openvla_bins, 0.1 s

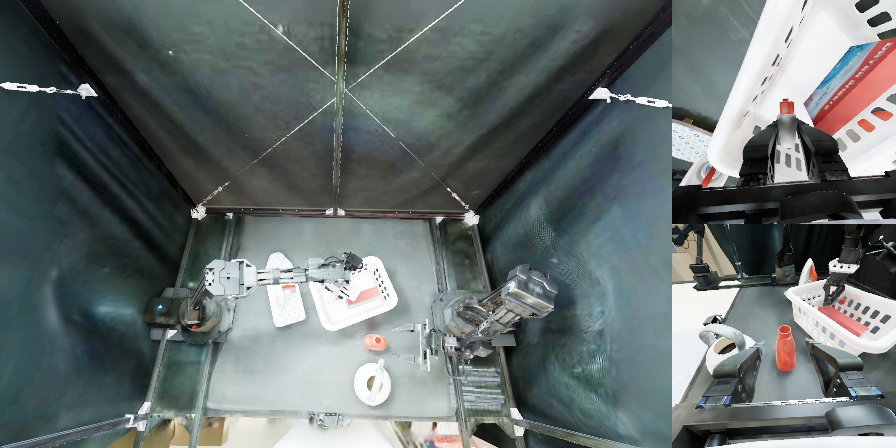R 189 384 961, -97 1 25, 11 -89 45, 60. L 2 249 1074, -1 44 90, 82 51 -25, 22. Camera 1146, 2 -44 -90

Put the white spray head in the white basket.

128 128 128 128 128 128 246 128 129 130 128 128 128 0
